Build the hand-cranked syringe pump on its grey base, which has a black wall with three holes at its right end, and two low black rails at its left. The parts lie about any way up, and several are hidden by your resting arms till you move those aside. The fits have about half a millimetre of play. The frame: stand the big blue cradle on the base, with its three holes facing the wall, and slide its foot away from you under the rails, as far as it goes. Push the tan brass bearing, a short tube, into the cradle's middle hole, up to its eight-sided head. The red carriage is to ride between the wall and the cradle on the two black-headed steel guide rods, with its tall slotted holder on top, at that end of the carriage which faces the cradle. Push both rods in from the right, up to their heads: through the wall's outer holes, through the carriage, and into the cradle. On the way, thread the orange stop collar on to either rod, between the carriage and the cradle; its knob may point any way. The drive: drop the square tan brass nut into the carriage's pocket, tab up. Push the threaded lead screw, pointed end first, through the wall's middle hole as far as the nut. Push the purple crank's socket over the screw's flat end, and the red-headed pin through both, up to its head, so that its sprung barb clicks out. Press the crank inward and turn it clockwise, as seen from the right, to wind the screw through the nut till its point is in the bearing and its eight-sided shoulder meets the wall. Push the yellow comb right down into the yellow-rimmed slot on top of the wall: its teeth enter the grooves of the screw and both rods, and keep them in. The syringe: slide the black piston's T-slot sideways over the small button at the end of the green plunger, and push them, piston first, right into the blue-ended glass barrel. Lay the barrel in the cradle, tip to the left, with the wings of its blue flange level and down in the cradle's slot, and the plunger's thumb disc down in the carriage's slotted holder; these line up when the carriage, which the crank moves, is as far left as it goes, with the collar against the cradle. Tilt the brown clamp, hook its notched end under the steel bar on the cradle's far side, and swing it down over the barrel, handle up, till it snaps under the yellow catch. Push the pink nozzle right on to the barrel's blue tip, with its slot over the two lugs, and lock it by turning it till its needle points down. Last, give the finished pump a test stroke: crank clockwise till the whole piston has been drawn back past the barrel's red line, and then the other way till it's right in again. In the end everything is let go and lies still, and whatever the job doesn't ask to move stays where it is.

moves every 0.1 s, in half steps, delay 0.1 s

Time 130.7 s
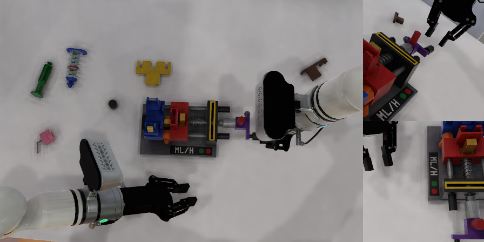C575 R542713297474597501506500600027e593620254 L507718270584553513540455420026e414648219

hold
hold
hold
R494512500
R492526499
R490532499
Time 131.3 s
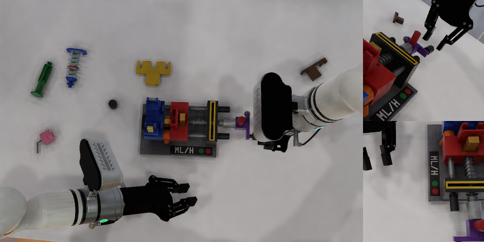C575 R541716297474597501506500600027e592621254 L507718270584553513540455420026e414648219

R492532499
R496518498500500500484
R498506498500500500484
R502502500500500500489
hold
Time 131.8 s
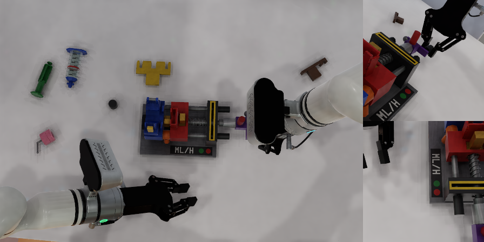C575 R540719297474597501506500600015e590624254 L507718270584553513540455420026e414648219

hold
hold
R500500500500500500507
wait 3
R500496500
R500492500
R500488502
R500484504
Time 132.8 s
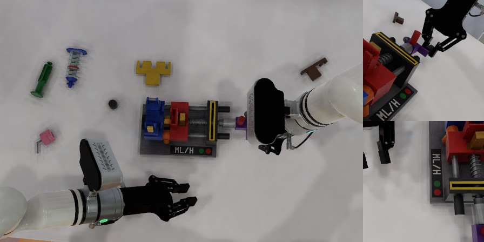C575 R540719297474597501506500600015e590623254 L507718270584553513540455420026e414648219

R498486504
R498488506
R499486508
R499486510
R499488512
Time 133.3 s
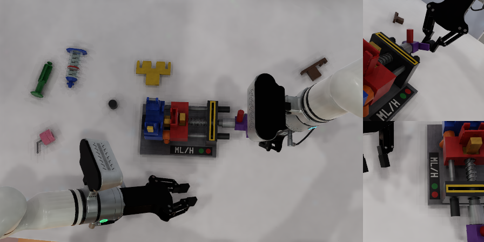C575 R540716298474597501506500600015e590622255 L507718270584553513540455420026e414648219

R499488512
R499490510
R499492512
R499492516
R499494514
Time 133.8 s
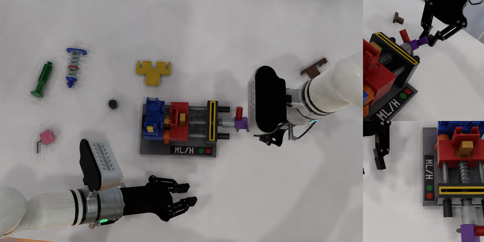C575 R540714301474597501506500600015e589621257 L507718270584553513540455420026e414648219

R497496512
R497496514
R497496514
R497498512
R495500512
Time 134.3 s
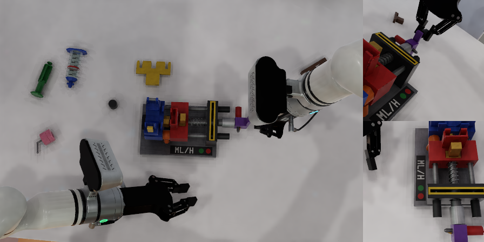C575 R540714304474597501506500600015e586620258 L507718270584553513540455420026e414648219

R495500510
R495502508
R495504510
R495504510
R495506508
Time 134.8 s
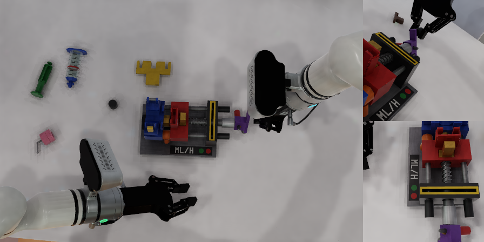C575 R540715307474597501506500600015e583620260 L507718270584553513540455420026e414648219

R495508508
R495506506
R495506506
R495508506
R494508504
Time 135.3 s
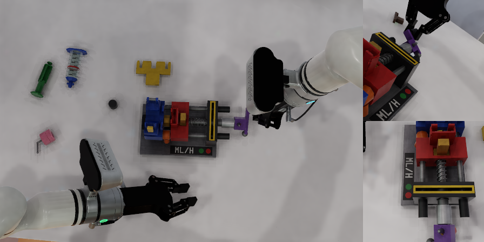C575 R540717309474597501506500600015e580621261 L507718270584553513540455420026e414648219

R494508502
R494510502
R494508502
R494510500
R494512500
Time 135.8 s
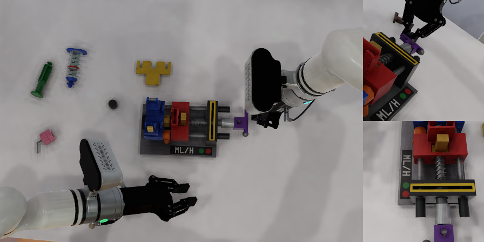C575 R540720309474597501506500600015e577622261 L507718270584553513540455420026e414648219

R494508500
R494508498
R494510497
R496510496
R496508494
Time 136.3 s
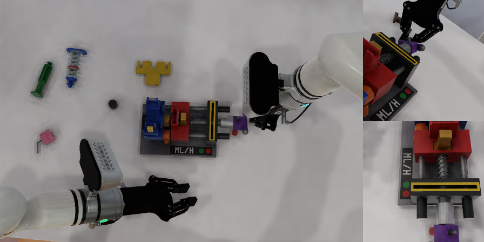C575 R539723308474597501506500600015e576623261 L507718270584553513540455420026e414648219

R495510492
R496508494
R495508492
R495506490
R495506490
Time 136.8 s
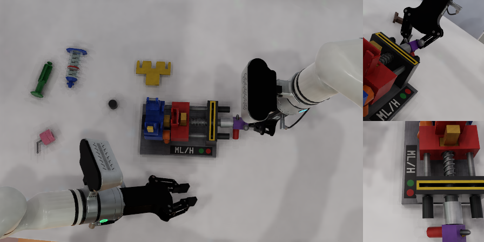C575 R539725306474597501506501600015e577624260 L507718270584553513540455420026e414648219

R497502492
R499502490
R501502492
R501500492
R501500490
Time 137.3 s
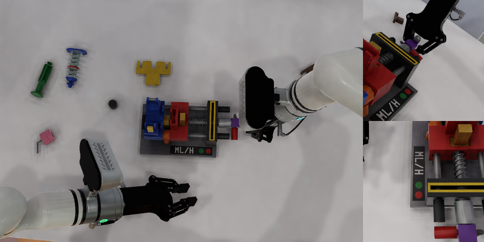C575 R538726304474596501506500600015e580626258 L507718270584553513540455420026e414648219

R501500490
R501498490
R501496488
R501496490
R501496490
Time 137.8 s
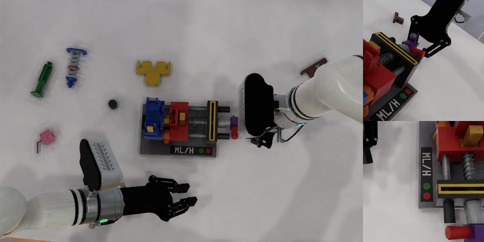C575 R537725301474596501506500600015e583626256 L507718270584553513540455420026e414648219

R501494488
R501494490
R501492492
R501490490
R501490492
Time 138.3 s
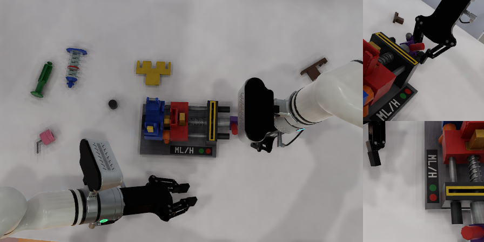C575 R537723299474596501506500600015e586626255 L507718270584553513540455420026e414648219

R502490494
R500488494
R500488496
R500490498
R500490498
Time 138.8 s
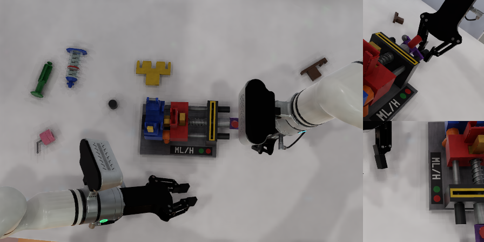C575 R537721298474597501506500600015e587625255 L507718270584553513540455420026e414648219

R500492500
hold
hold
hold
R498498500500500500514
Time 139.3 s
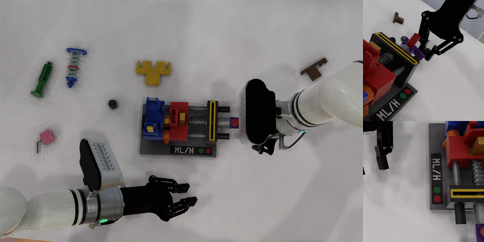C575 R537720297474597501506500600015e588624255 L507718270584553513540455420026e414648219

R498498500500500500512
R500498500500500500508
hold
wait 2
R504482500 L497480508498498504500
R510462499 L495458516497496506500
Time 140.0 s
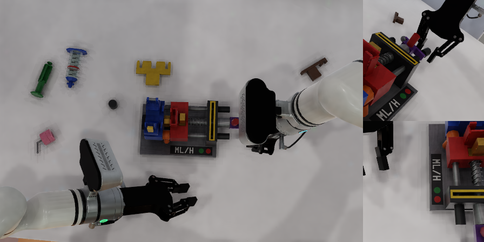C575 R537719297474597501506501600026e589623255 L507716270584553512541453422026e412646221

R516454503 L486432529497494512500
R516454503 L481416536495490516500
R510472501 L476406548498488522500
R504490500 L472408554496486526500
L466420575493476537500e500454594
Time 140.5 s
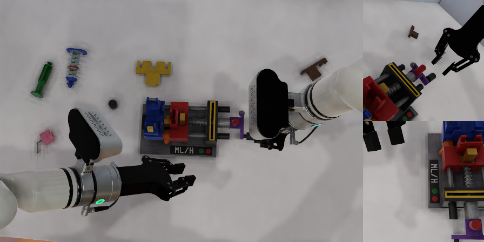C575 R539710297474597501506500600026e593619255 L504694280574565517557453433026e404635234

L462434593490466545500e536456621
L458462604488458551509
L461478610488452555509
L465508607492452551515
L474528598496454545510
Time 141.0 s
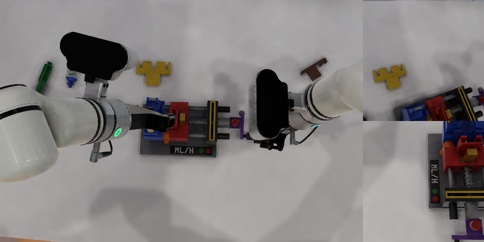C575 R539710297474597501506500600026e593619255 L493687306529591529593479471037e418623261

L476562574497464534509
L487574557500478524500
L491568537499486514500
L498550528501490508500
L501526516500496504500
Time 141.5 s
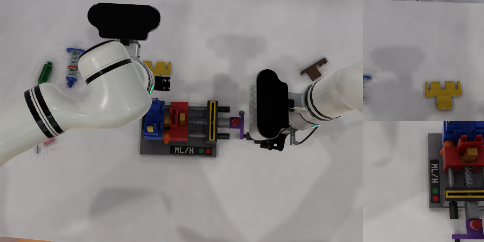C575 R539710297474597501506500600026e593619255 L487703321503595530600499494045e437622269

L502508504
hold
hold
hold
L501520510
L502538520
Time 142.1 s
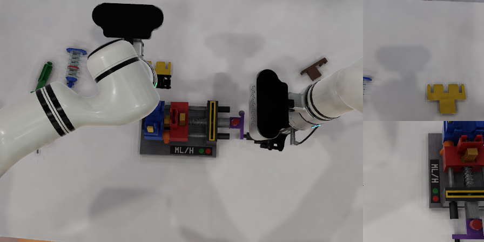C575 R539710297474597501506500600026e593619255 L488705322502595530600500494045e442623269

L503560532502500500494
L507574542502500500494
L508572529500500500494
L514562519
L513546509
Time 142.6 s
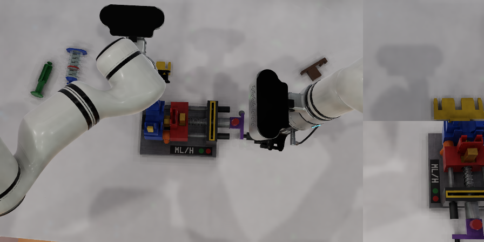C575 R539710297474597501506500600026e593619255 L487722330501595531600501494039e450626267

L510534503
L510516501500500498477
L506504500500500498477
L504498502500500500485
L502500502500500500489
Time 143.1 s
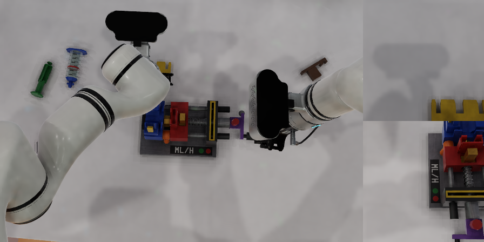C575 R539710297474597501506500600026e593619255 L488726331501595531600500494027e457626265

L504500500500500500489
L504500500500500498489
hold
hold
hold
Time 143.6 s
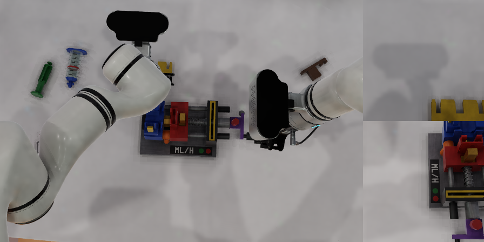C575 R539710297474597501506500600026e593619255 L489726331502595531600500494027e454626266

hold
L496478500
L498456500
L477430492500508502490
L464414481500514504490
L442408473498518504490
L437406465498522504490
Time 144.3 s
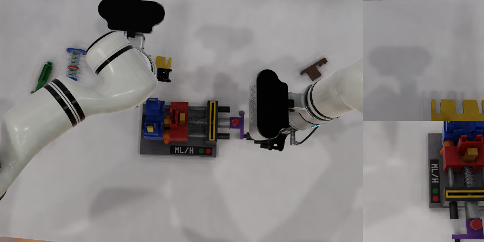C575 R539710297474597501506500600026e593619255 L486708326506595530599499483027e438623267

L422428450498534502490
L411450439498548502490
L396490430498552502490
L400514430500554500490
L412552435498542500490e408496427
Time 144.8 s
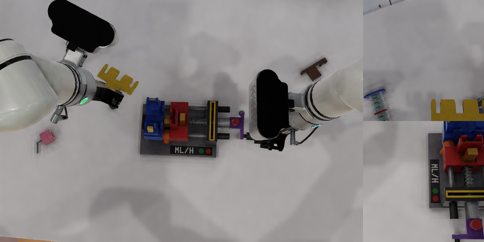C575 R539710297474597501506500600026e593619255 L466698311518595524581500441027e411619260

L427574444500532500490e436508433
L448588454500524498490
L457596461500516498490
L478584474500508498490
L493568485
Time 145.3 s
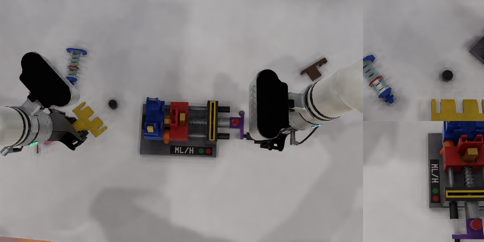C575 R539710297474597501506500600026e593619255 L452719301522595521567501426027e399622246

L504542496
L505530494
L506516498
L504508496
hold
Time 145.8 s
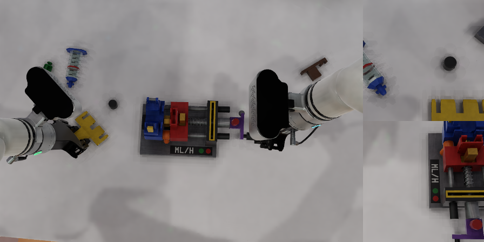C575 R539710297474597501506500600026e593619255 L452726300523595521567500426027e401627245

hold
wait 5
L500500500500502500514
L500500500500502500511
L500500500500500500508
hold
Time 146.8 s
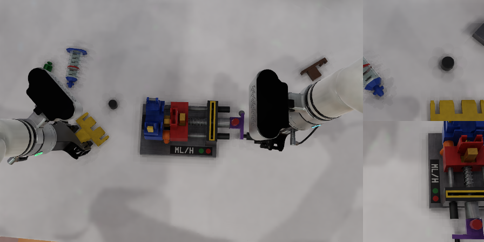C575 R539710297474597501506500600026e594619254 L453726300523595521566500425037e401626244

hold
hold
R521494508502508506500 L496478498
R541488515505516514500 L494458497
R568480522506528524500 L481458490505498494500
R580474525506532530500 L470468480511498487500
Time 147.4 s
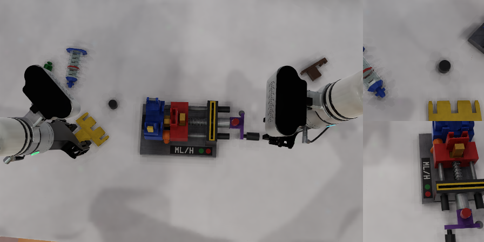C575 R546708300465593507515498599026e599620249 L452719299526594523566500425037e397624240

R576480524504530526500 L449484460522498476506
R560486517502524522500 L444492452529498465506
R527490508501514512500 L449502462516492479505
R510498501500506504500 L458498477512488481500
R496498500 L466492479520498476500
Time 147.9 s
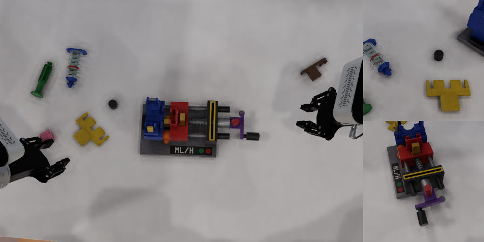C575 R559704303454587516531499595026e607621240 L443717291542583537565501424043e388621219

L472502476508490481500
R496498502 L499502486499492490500
R496498502 L506498500
L502496504
L502496502
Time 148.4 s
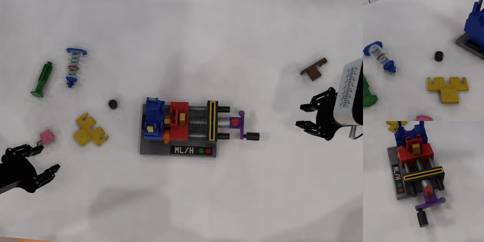C575 R558704304454587516532499595026e608621239 L439717288548576543566500425043e390625208

L502496502
hold
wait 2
L515500515
L530498528
L548498542
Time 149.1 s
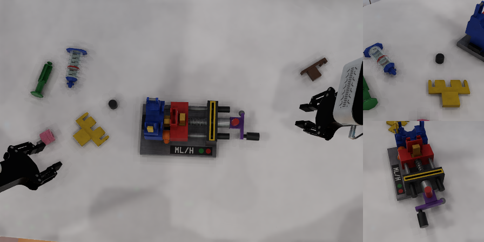C575 R558704304453587516531499595026e608621239 L441717290548576543567500426043e390625210

L554500550
L545512540502502500495
L530526526502502500495
L519534510
L517530509
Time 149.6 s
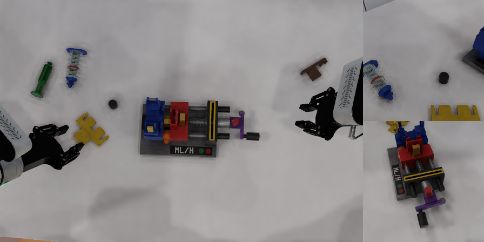C575 R558704304453587516531499595026e608621239 L451721299548576543566500425039e393629220

L513528507
L513526507
L508514505500500500476
L506504502500500500476
L504500500500502500485
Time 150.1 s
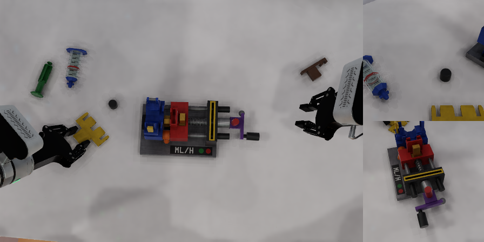C575 R558704304453587516531499595026e608621239 L452725300548576544567500425029e396633222

L502500498500502500489
L500500500500500500489
L500500502500498500489
L500502500
hold
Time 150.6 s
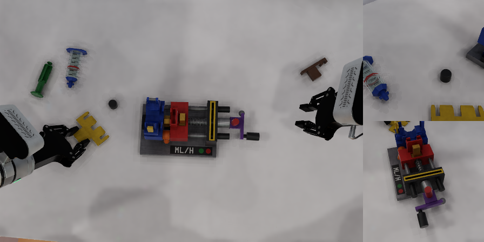C575 R558704304453587516531499595026e608621239 L453725301548576544567500425027e396633222

hold
hold
L502476500498500498490
L504452500
L518420505487488491490
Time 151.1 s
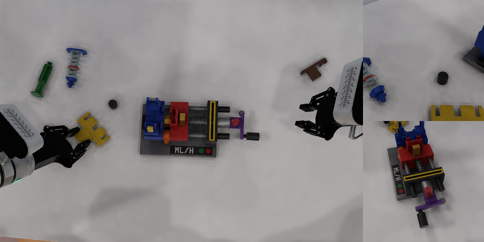C575 R558704304453587516531499595026e608621239 L454721300550576543567498426027e394629224

L535402505476476482490
L547388512470472480490
L551392508462466477490
L561408511458458473490e502470546
L567430509447452470490e514490549
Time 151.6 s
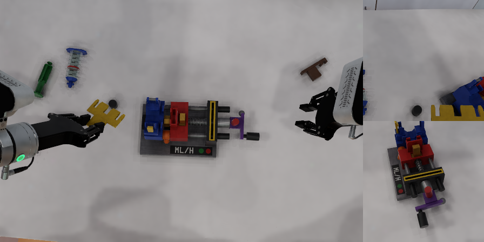C575 R558704304453587516531499595026e608621239 L467695302554577534582459460027e390616234

L571452504443452471490
L575458508441450469490
L573472506440450473490
L575476506438448475490
L575484504438450477490
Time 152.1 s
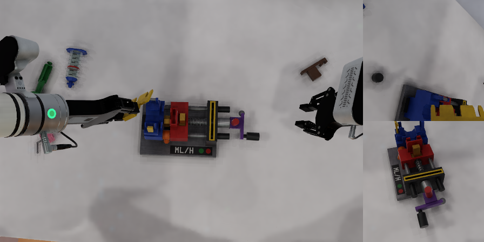C575 R558704304453587516531499595026e608621239 L485686303562576519570436532027e397616248

L574490502436450479490
L574498502434450481490
L576500502434450483490e564522545
L582518501431450488490
L590530501431452488490
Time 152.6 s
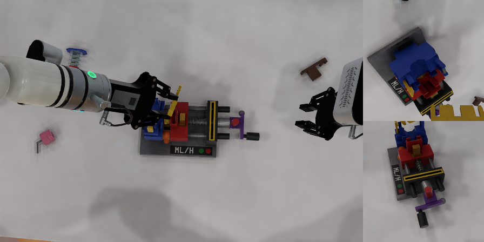C575 R558704304453587516531499595026e608621239 L502687305567574505529467590027e412619259

L586544497441462491490
L578556496451470494490
L550554494472484496490
L525548490490496499490
L508526495
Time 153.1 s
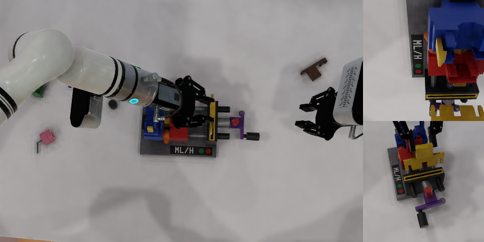C575 R558704304453587516531499595026e608621239 L516700305570571496506500600027e429625265

L506508500
hold
hold
hold
hold
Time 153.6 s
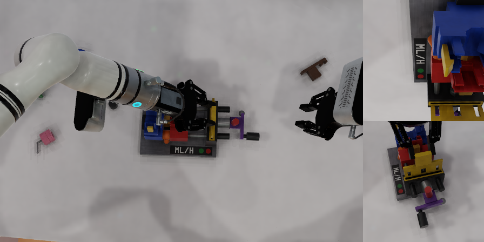C575 R558704304453587516531499595026e608621239 L517701304570571496506500600027e431626265

L500504502
L502510502498500504490
L502508500
L502510496498502502505
L498516496
L500500500500500500500
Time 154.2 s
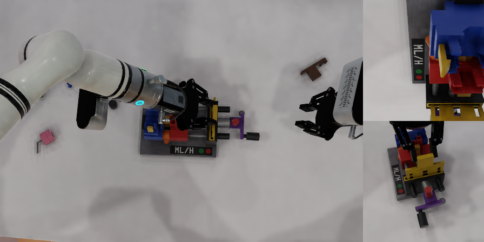C575 R558704304453587516531499595026e608621239 L518702305570571495506501600028e433626266

L500500500
hold
L498504500
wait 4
L494502498
L492504499498500502500
L494504498
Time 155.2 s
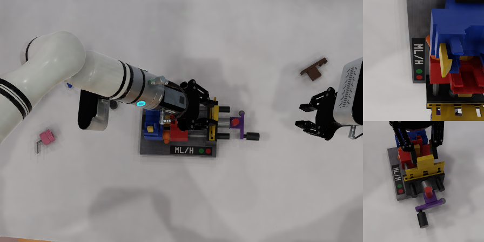C575 R558704304453587516531499595026e608621239 L517703305570572495506501600028e433626266

L496504496
L496504494
L494504495
L492504499
L492502503
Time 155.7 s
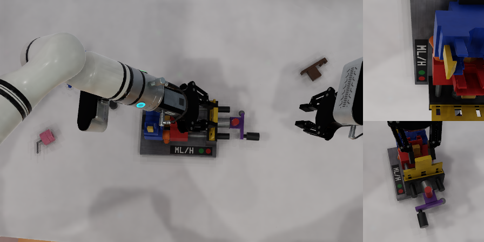C575 R558704304453587516531499595026e608621239 L517703304569572495506501600028e433626266

L494502502
L498502502
hold
hold
hold
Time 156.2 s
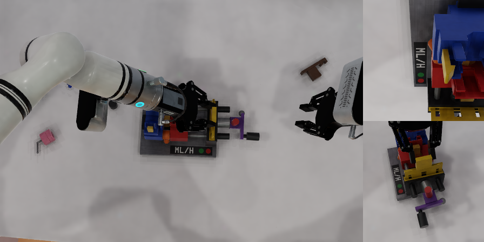C575 R558704304453587516531499595026e608621239 L517704305569572495506502600028e433626266

hold
L498504500
L498510500
L500510500
L500510500
L502512500
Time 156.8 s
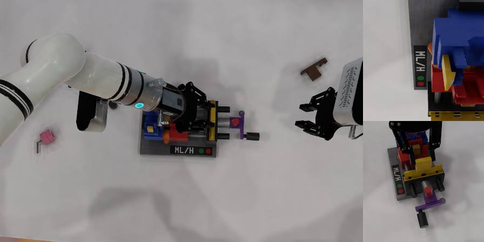C575 R558704304453587516531499595026e608621239 L516705305569572495506501600028e434627265

L502508500
L502508500
L502510500
L502508498
L502508498
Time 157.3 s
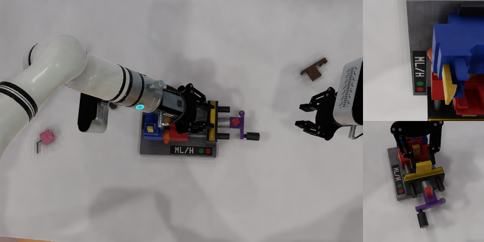C575 R558704304453587516531499595026e608621239 L516708305569572495506501600028e436628265

L502512500
L502510500
L500504498
L500500500
hold
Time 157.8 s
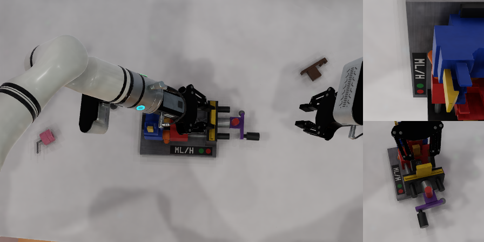C575 R558704304453587516531499595026e608621239 L517709305569572495506502600028e437628265

hold
hold
L500500500500500500514
L500500500500500500508
L500500500500500500505
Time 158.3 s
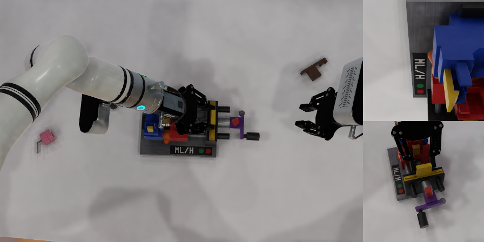C575 R558704304453587516531499595026e608621239 L517709305569572495506502600037e437628265

hold
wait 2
L500476500
L500452500
L474456506506504502500
L452472508512508505500
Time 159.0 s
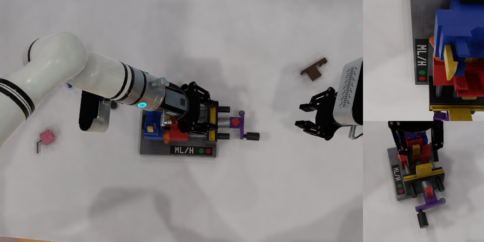C575 R558704304453587516531499595026e608621239 L517701304569572495508500600036e431625265

L417484511519514510500
L393484513525522512500
L371490519532528517500
L369488517536532519500
L367492519540540521500
